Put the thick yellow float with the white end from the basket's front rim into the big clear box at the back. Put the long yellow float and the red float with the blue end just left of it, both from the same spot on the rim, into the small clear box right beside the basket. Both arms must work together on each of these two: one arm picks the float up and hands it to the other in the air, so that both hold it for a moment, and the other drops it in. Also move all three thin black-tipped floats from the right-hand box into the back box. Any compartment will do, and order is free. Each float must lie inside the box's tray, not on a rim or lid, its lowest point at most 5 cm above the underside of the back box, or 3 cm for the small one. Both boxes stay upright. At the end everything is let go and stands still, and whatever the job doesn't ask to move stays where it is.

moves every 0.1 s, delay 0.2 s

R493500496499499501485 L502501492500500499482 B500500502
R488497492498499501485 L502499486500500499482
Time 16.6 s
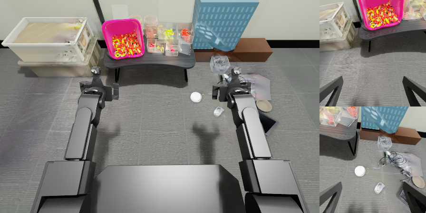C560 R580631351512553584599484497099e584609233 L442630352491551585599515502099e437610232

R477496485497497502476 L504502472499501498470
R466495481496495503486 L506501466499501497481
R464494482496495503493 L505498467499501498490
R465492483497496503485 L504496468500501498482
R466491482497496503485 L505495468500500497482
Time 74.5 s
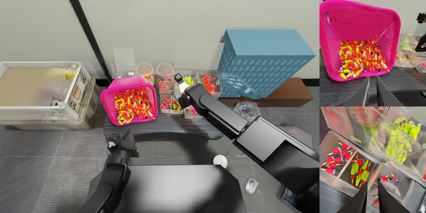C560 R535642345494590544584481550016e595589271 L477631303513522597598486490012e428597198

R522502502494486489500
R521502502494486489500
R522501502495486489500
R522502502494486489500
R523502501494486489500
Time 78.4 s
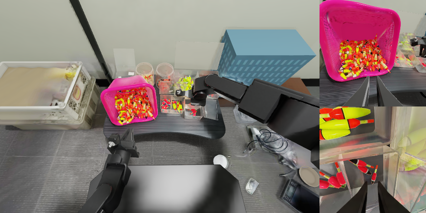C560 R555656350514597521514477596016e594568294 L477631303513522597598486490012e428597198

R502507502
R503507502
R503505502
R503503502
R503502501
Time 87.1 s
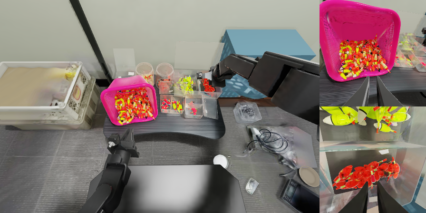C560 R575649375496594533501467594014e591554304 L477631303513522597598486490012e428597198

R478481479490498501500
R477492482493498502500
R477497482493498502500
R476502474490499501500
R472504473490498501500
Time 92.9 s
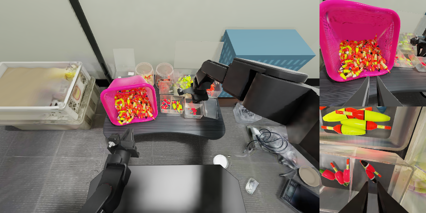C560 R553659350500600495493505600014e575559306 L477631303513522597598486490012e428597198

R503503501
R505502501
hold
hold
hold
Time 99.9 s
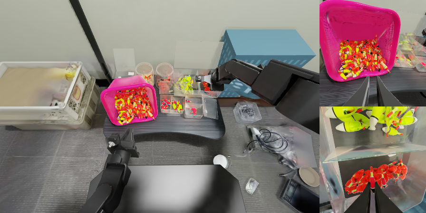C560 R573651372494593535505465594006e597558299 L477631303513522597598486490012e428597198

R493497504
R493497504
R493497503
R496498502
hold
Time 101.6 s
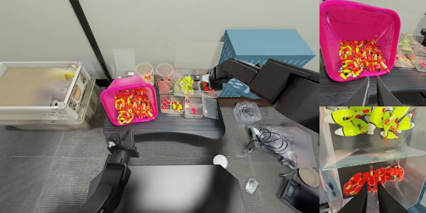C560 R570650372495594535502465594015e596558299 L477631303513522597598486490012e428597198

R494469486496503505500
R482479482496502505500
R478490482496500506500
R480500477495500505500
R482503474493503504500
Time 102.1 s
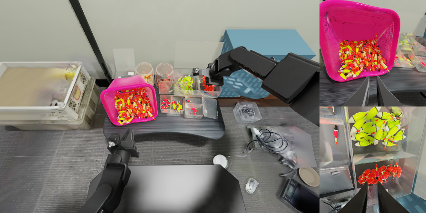C560 R564637366491596527506474596015e604556296 L477631303513522597598486490012e428597198

R478502474493502504500
R476504475494501505500
R475505478495501505500
R479506482496500504500
R481511490497500504500
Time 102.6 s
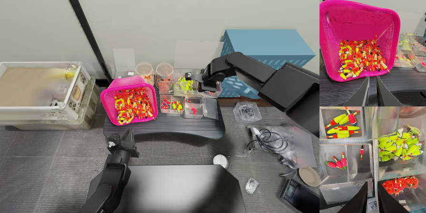C560 R554638354487598517510485598015e604561293 L477631303513522597598486490012e428597198

R486514495498501503500
R492515496
R498516495
R501515497
R500515497
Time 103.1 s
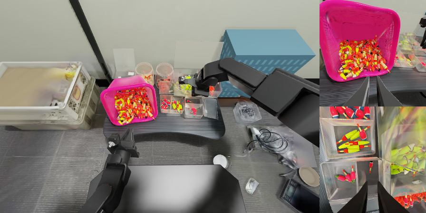C560 R547642352483597514511487599015e601565292 L477631303513522597598486490012e428597198

R499514496
R499513496
R500513496
R500513496
R500511496
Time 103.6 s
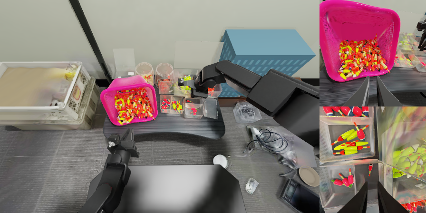C560 R547646352483597514511487599015e599566293 L477631303513522597598486490012e428597198

R500508496
R500506496
R501505496
R500505496
R500505496
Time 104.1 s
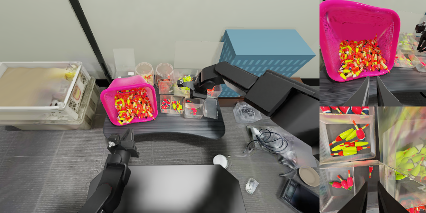C560 R547648352483598514512488599015e597566294 L477631303513522597598486490012e428597198

R500505496
R500503498
hold
hold
hold
R500502501
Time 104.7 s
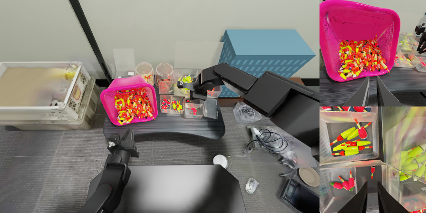C560 R547649351483598513512489599015e597567293 L477631303513522597598486490012e428597198

R499504501
R498507502
R498510503
R498512503
R500512503
R501508503
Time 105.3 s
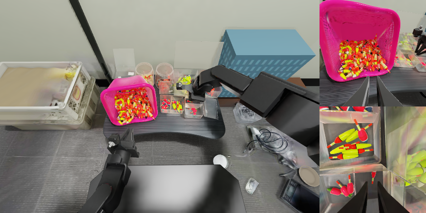C560 R545653352482598513511489599015e594567294 L477631303513522597598486490012e428597198

R501506502
R501505503
R500505503
R500505504
R500504504
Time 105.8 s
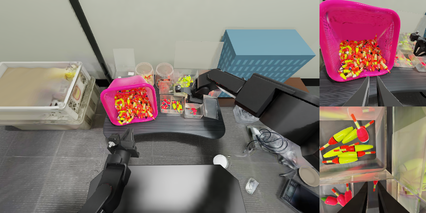C560 R545657351483598513512489599015e591568295 L477631303513522597598486490012e428597198

R501502505
R502503503
R502502501
R503501501
R502501501
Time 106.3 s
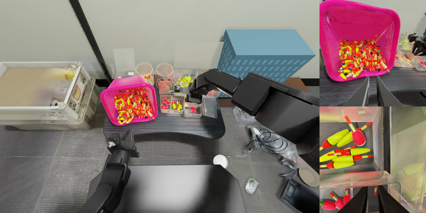C560 R544659353482598513512489599015e588568297 L477631303513522597598486490012e428597198

R503500501
R503500501
R503500501
R502500501
R502500501
R502499501
R502498501
R502498502500500500507
R502498503500500500506
R502500502
R499499503
R497499502
R497500502
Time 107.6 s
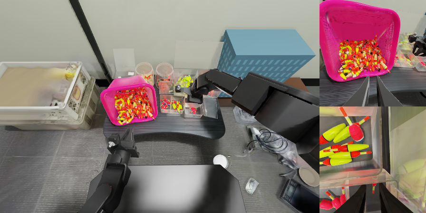C560 R546660353483598513512489599020e588567297 L477631303513522597598486490012e428597198

R497500501
R497500500
R498499500
R498499500
R498499500
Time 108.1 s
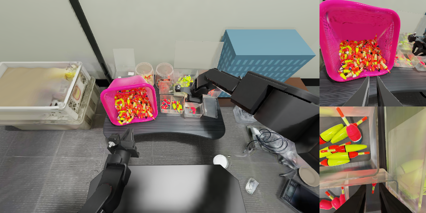C560 R545660354483598513512489599020e587567297 L477631303513522597598486490012e428597198

R498499500
R498499500
R498499500
R498499500
hold
R498500501500500501491
R497499501500500501491
R497500501499500500495
R497500501
R500500502
R501501502
R502501502
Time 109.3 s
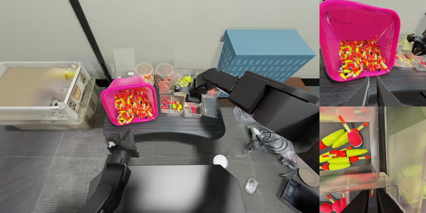C560 R544660354483598513512489599011e586567298 L477631303513522597598486490012e428597198

R503502501
R503502500
R503502500
R503502500
R502502500
R502502500
R502502499
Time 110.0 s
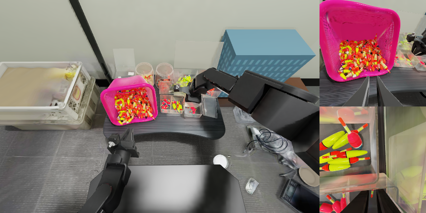C560 R544660354482598512511490599011e585567298 L477631303513522597598486490012e428597198

R503502499
R502501500
R502500501
R503501500
R503501500500500500489
R502501499500500500489
R503501499
R502500500
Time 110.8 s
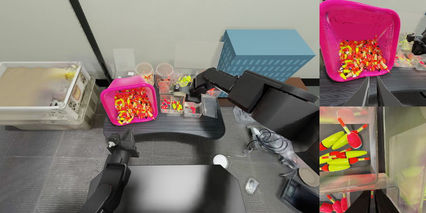C560 R543660354482598512511490599005e585567298 L477631303513522597598486490012e428597198

R502500501
R502500500
R503500498
R502497498
R502495497
R503494496
R504495496
R502496498
R500497499
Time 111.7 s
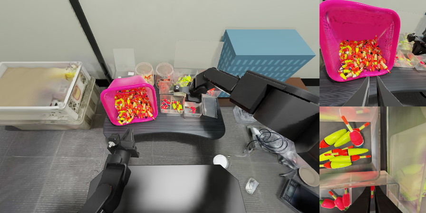C560 R544659354484598513510489599005e587567298 L477631303513522597598486490012e428597198

R500498499
R501498499
R501499499
R501499499
R502500499
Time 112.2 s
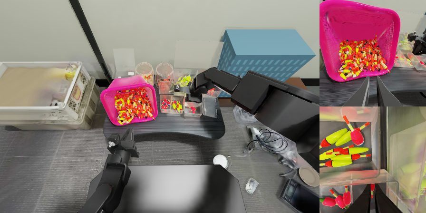C560 R544658354484598513510488599005e588567297 L477631303513522597598486490012e428597198

hold
hold
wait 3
R501497499
R503493499
R505484498
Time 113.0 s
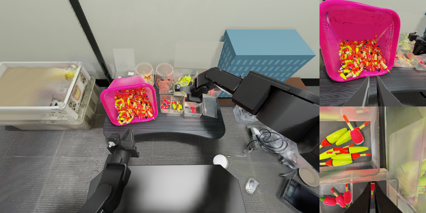C560 R545658353483598513511489599005e588567297 L477631303513522597598486490012e428597198

R506476498
R505466498504500499496
R504460498506500499496
R508462502508498499496
R516468509509498497496
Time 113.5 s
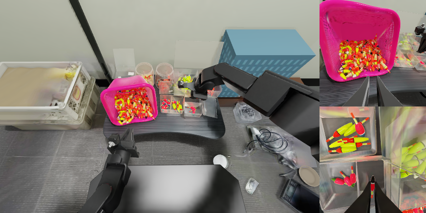C560 R549648352486598514513488598005e598566293 L477631303513522597598486490012e428597198

R524480517509500496496
R529490522509500497496
R528495522507500496496
R533498524506502495496
R535501525506502495496
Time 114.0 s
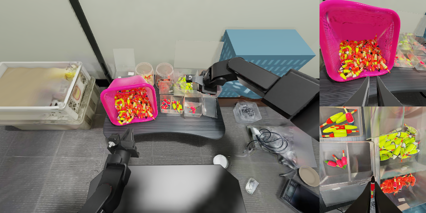C560 R557638356487596526511475596005e608563290 L477631303513522597598486490012e428597198

R533503520504501495496
R529509517503501495496
R522514515503501495496
R514514510501501496496
R503513507
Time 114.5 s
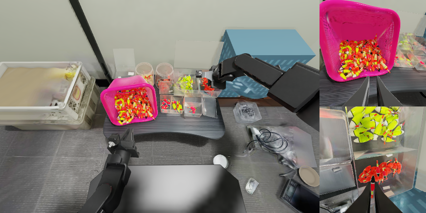C560 R570640366492593535511466593005e608559292 L477631303513522597598486490012e428597198

R493511508
R491511507
R494510505
R496508506
R495505505
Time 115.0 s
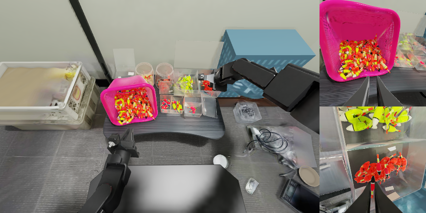C560 R574646367493593535512466593005e606560293 L477631303513522597598486490012e428597198

R493505505e490504504
R492505506
R491507505
R492505504
R494502503
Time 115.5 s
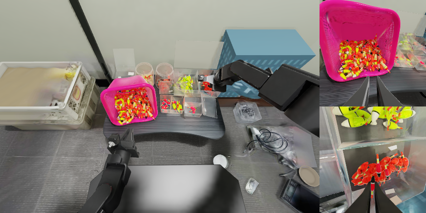C560 R574649369494593536511465593005e603561294 L477631303513522597598486490012e428597198

R494500503
R493500503
R493500502
R493500502
R493500502
R496500502
